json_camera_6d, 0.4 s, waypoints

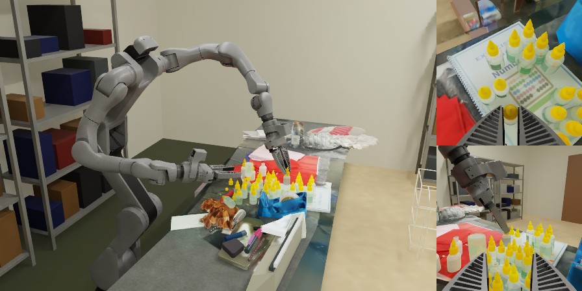R 68 110 1755, 91 2 41, 39 32 -87, 60. L 309 113 1883, 33 94 -5, -76 23 -61, 19. Camera 850, 0 -94 -34
{"right": {"position": [0.068, 0.110, 1.755], "rotation": [0.152, -0.948, -0.280, 0.386, 0.318, -0.866], "gripper": 0.060}, "left": {"position": [0.309, 0.113, 1.883], "rotation": [0.565, -0.238, -0.790, -0.758, 0.229, -0.611], "gripper": 0.019}}

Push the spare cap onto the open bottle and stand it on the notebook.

{"right": {"position": [0.069, 0.111, 1.755], "rotation": [0.156, -0.948, -0.277, 0.385, 0.317, -0.867], "gripper": 0.062}, "left": {"position": [0.312, 0.127, 1.887], "rotation": [0.565, -0.243, -0.788, -0.756, 0.230, -0.613], "gripper": 0.000}}
